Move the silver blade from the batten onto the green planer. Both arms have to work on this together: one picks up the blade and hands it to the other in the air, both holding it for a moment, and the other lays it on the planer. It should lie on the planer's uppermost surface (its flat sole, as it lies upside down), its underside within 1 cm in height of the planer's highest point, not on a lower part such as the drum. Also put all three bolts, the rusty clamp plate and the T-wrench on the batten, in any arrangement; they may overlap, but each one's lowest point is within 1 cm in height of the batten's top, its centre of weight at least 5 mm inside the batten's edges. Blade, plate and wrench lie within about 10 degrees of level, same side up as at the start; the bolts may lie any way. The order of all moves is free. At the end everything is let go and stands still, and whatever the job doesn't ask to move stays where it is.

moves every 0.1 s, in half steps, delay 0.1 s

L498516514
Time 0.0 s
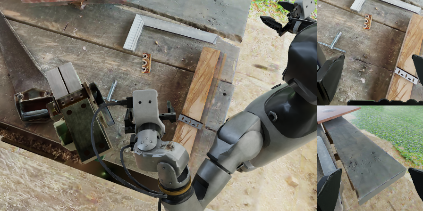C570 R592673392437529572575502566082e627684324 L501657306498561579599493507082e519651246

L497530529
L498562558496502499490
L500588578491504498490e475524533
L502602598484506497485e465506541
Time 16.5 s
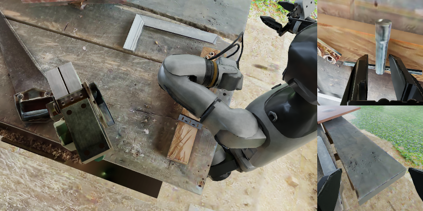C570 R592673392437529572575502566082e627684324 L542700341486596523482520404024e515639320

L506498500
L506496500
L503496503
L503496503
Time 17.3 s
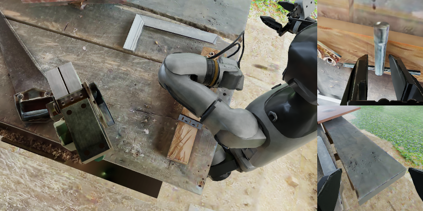C570 R592673392437529572575502566082e627684324 L543700340487597522481519404024e515638320

hold
L500496500
L500492500
L498484499
L497480497
L483476496496504499500
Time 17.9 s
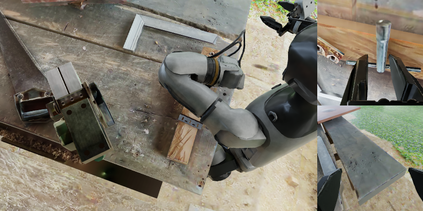C570 R592673392437529572575502566082e627684324 L543698341487596523481520404024e515636319

L467476493494510498500
L436484486487518497500
L419496482480526493500e455454397
L393510473472534493500e458480389
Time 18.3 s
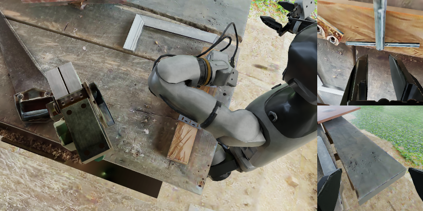C570 R592673392437529572575502566082e627684324 L534692341490597521476518405024e509629309

L377520463468540491500
L369528451469540490500
L373532440471538488500
L392532433475530487500
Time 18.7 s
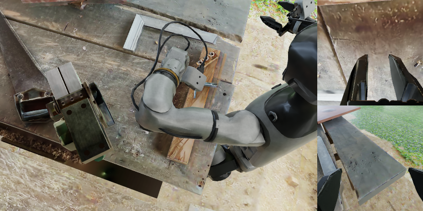C570 R592673392437529572575502566082e627684324 L513694336499600508459507409024e504628292

L407528433479526488500
L436522446486516488500
L455516457489510491500e494524495
L478508474494504495500e495518493
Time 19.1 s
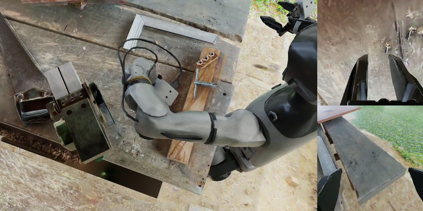C570 R592673392437529572575502566082e627684324 L498699326506600496447500415024e502631290

L491500492
L494496500
hold
L497500497
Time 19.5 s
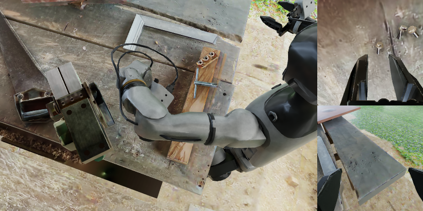C570 R592673392437529572575502566082e627684324 L497700324507600495445500417024e502633290

L498502496
hold
hold
hold
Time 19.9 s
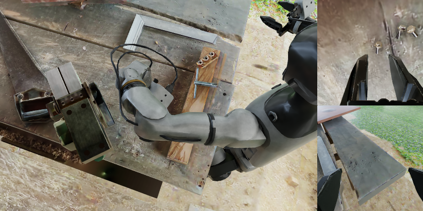C570 R592673392437529572575502566082e627684324 L496700324507600495445500416024e502633289

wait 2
L500508497
L502518494
L502530494
L501538496
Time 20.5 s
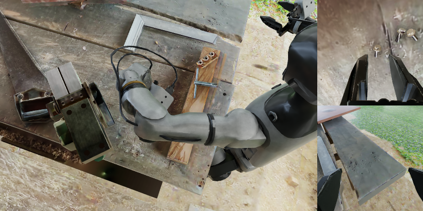C570 R592673392437529572575502566082e627684324 L497702323508600495446500416024e502634289

L500536497
L499528502
L496514502500502503476
L496506502500502503476
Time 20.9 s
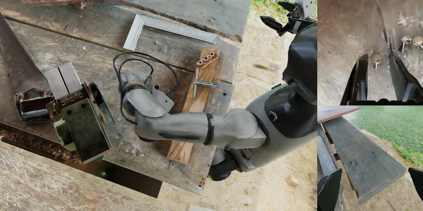C570 R592673392437529572575502566082e627684324 L497707322508600494446500416018e501636290

L499502502500502500489
L500502500500500500490
L500502500500500500490
L500502500500500500490
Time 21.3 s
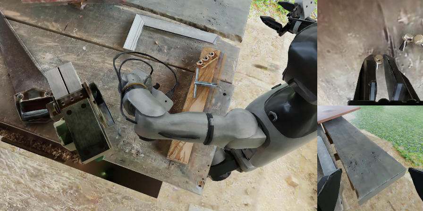C570 R592673392437529572575502566082e627684324 L497708322507600495445500416011e501636291

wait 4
L501496498
L501492498
L504478495
L505466494
L525454482497500495490
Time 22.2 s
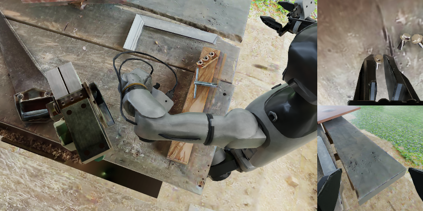C570 R592673392437529572575502566082e627684324 L497706322507600495445500416011e502635289

L543448471494502492490
L569450448492500488490
L586458434492500485490
L602480419490502484490
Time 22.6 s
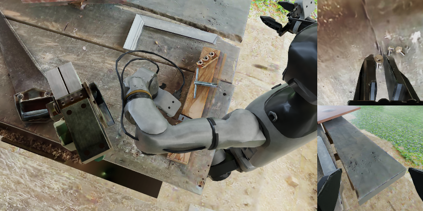C570 R592673392437529572575502566082e627684324 L504697316511599493447500415011e503632280

L606496414489504483490
L591512422490504487490
L575520435492504491490
L550526453492504494490
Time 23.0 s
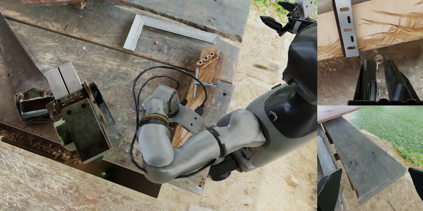C570 R592673392437529572575502566082e627684324 L520696302520597489447501415011e506632267

L533526467495504496490
L515520482
L509514489
L506508492497500497514
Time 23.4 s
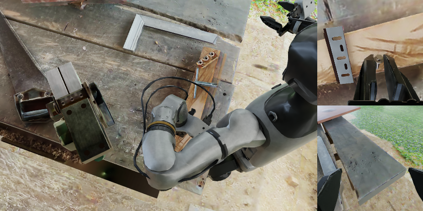C570 R592673392437529572575502566082e627684324 L525700297521597487446500416011e507633265

L506506492497500497514
L504502493497500497511
L504502493
L504502493
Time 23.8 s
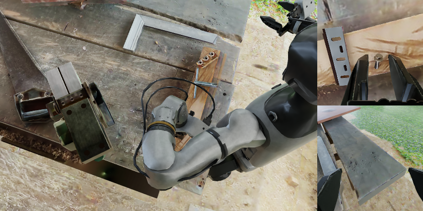C570 R592673392437529572575502566082e627684324 L525701297521597487447501415023e507633265

L506502492
L505500494
L504500495
hold
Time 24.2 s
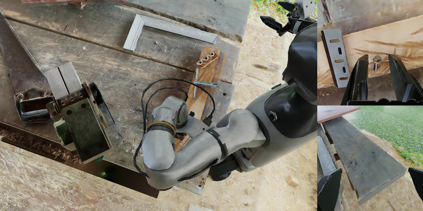C570 R592673392437529572575502566082e627684324 L525701297521597487446500416024e507633265

hold
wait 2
L500496500
L500492500
L500484503
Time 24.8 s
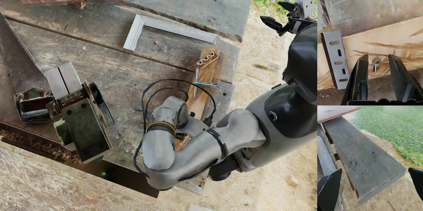C570 R592673392437529572575502566082e627684324 L525701296522596486446500416024e507633265

L498478506
L484476516502502501500
L471478522502502504500
L442488538503502505500
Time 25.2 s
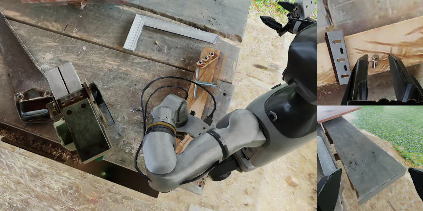C570 R592673392437529572575502566082e627684324 L524698297522596485445499416024e507633265

L420496548506500508500
L407506555508500509500
L406512557511498509500
L423512545511498509500
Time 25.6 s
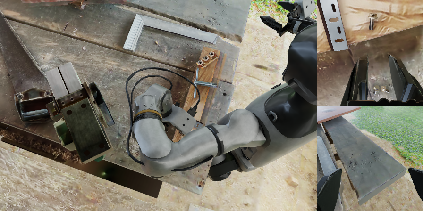C570 R592673392437529572575502566082e627684324 L512698304518597485444498417024e504632272

L440508531509498508500
L466502519506498505500
L481498513505498504500
L491496511
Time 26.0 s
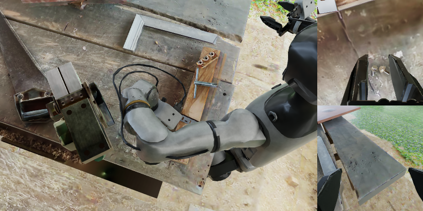C570 R592673392437529572575502566082e627684324 L504700308515598488444498417024e503632278

L492496509
L494496508
L494496508
L494496508
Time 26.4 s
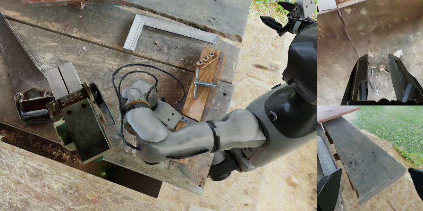C570 R592673392437529572575502566082e627684324 L503700308515598488444499417024e503632278

L495496506
L496498505
hold
hold
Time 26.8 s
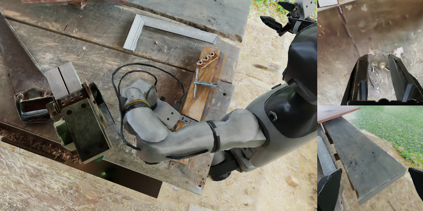C570 R592673392437529572575502566082e627684324 L503700309515598489445499417024e503632278

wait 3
L489502509
L479506516
L467510524500502500500
L459514523
L458516525
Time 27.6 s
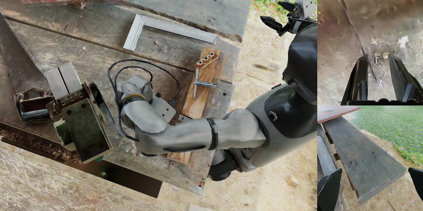C570 R592673392437529572575502566082e627684324 L498701314514598490443499418024e502633284

L459516523500500500500
L473522511
L486526501
L499522492
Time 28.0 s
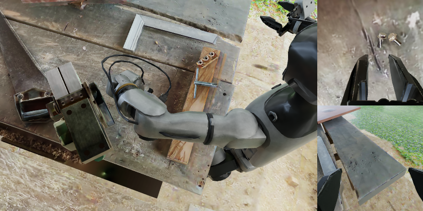C570 R592673392437529572575502566082e627684324 L494705317514598490443500418024e502636291

L506514492
L513506487
L514504483
L517502483
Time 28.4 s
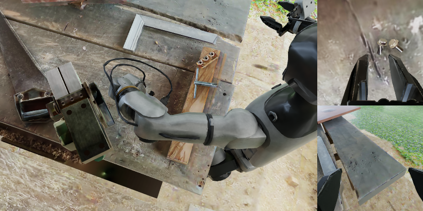C570 R592673392437529572575502566082e627684324 L495707316515598490443500418024e501637290

L516502484
L513504487
L508508491
L502506494499500502476
